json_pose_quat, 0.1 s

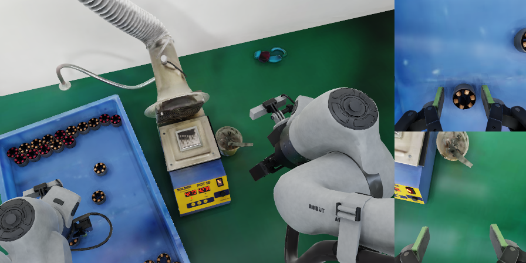R 459 -223 173, 23 5 -97, 25 -97 1, 90. L 471 286 21, 17 3 -99, 15 -99 -1, 60. Camera 184 39 893, 49 -14 -86, -28 -96 0
{"right": {"position": [0.459, -0.223, 0.173], "rotation": [0.012, -0.985, -0.125, -0.116], "gripper": 0.090}, "left": {"position": [0.471, 0.286, 0.021], "rotation": [0.009, -0.993, -0.077, -0.085], "gripper": 0.060}}

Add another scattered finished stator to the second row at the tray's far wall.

{"left": {"position": [0.463, 0.285, 0.026], "rotation": [0.007, -0.993, -0.077, -0.086]}}
